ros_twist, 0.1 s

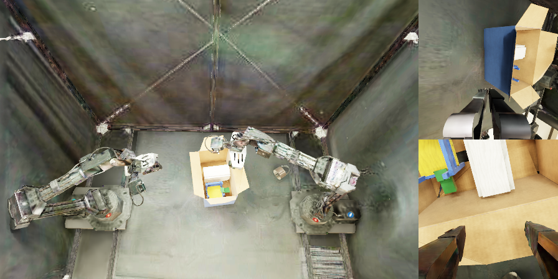R 166 -82 233, -5 18 -98, 100 -5 -6, 48. L 112 213 272, 9 -56 -82, 13 -81 57, 0. Camera -234 23 1239, 44 -1 -90, 2 -100 1

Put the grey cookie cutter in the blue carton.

right_twist: {linear: {x: 0.019, y: -0.077, z: 0.013}, angular: {x: -0.15, y: 0.05, z: -0.29}}
right_gripper: {position: 0.048}
left_twist: {linear: {x: 0.000, y: 0.000, z: 0.000}, angular: {x: 0.00, y: 0.00, z: 0.00}}
left_gripper: {position: 0.000}
